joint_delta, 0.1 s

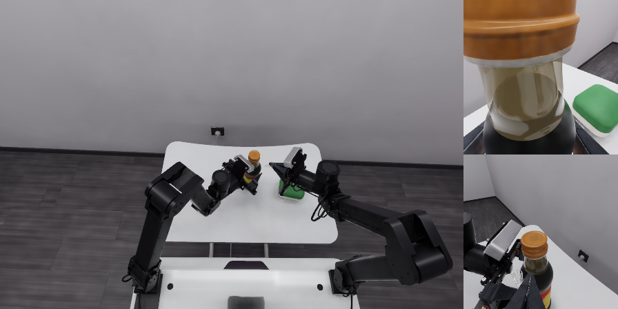R joints 18 82 29 40 -38 -9, 338 -94 236, 56 81 -19, 82 -57 -2, 0. L joints -38 123 45 68 7 4, 385 -35 130, 67 -71 -20, -73 -69 -1, 76. Camera -88 48 955, 55 0 -84, 0 -100 1

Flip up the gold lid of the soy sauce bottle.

R500500500501500500500 L501506496453498502501
